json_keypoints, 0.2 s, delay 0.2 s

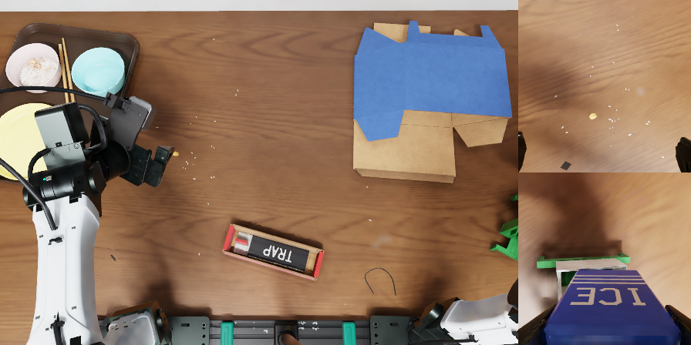R 244 -515 135, 4 -36 -93, -47 -83 30, 60. L 326 251 199, 61 -34 -72, -48 -88 1, 90. Camera 18 52 908, 33 1 -94, 0 -100 -1
{"right": {"points": [238.7, -472.0, 246.8, 262.7, -482.0, 123.0, 224.6, -548.5, 147.0]}, "left": {"points": [252.8, 292.0, 285.4, 299.6, 202.9, 200.1, 352.0, 299.2, 198.7]}}

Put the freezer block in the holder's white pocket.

{"right": {"points": [234.9, -488.2, 227.2, 264.5, -484.3, 106.3, 232.3, -541.4, 114.7]}, "left": {"points": [252.8, 292.0, 285.4, 299.5, 202.8, 200.1, 352.1, 299.4, 198.7]}}
